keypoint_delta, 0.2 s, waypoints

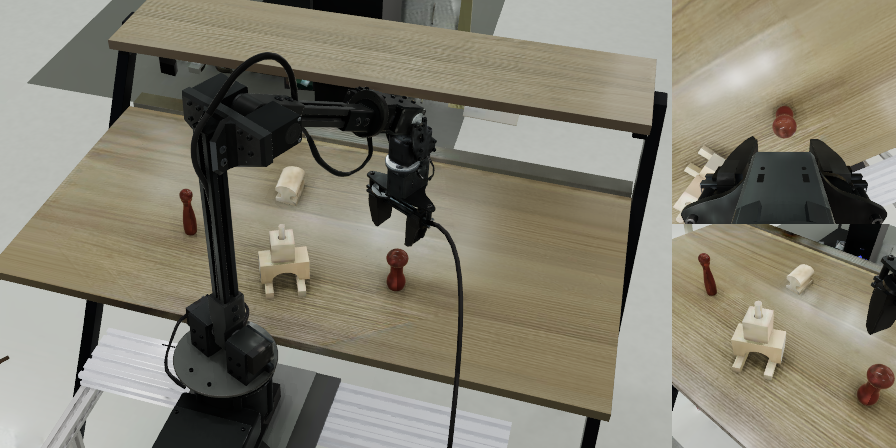R 75 735 849, 0 100 0, 71 0 -70, 43. Camera 839, 0 65 76, 100 0 0

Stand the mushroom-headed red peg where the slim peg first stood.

R509486496497500502503499495
